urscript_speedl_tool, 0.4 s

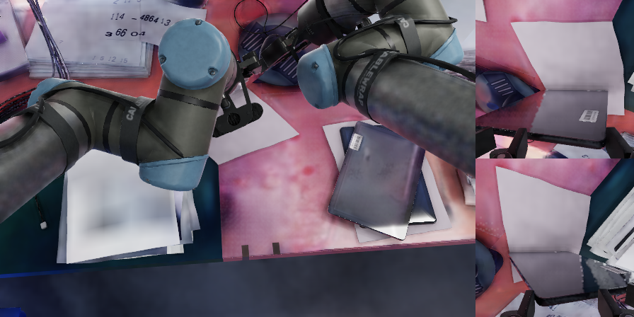R 65 601 521, -54 84 10, -65 -33 -68, 61. L -24 605 468, 7 86 50, -91 26 -32, 74. Camera 826, 0 89 46, 100 0 0

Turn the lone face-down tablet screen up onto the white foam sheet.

speedl(in_tool([-0.047, -0.006, 0.001, 0.00, -0.01, 0.00]), a=5) # right
rq_move(80) # right
speedl(in_tool([-0.047, 0.004, 0.002, 0.00, 0.00, 0.02]), a=5) # left
rq_move(42) # left
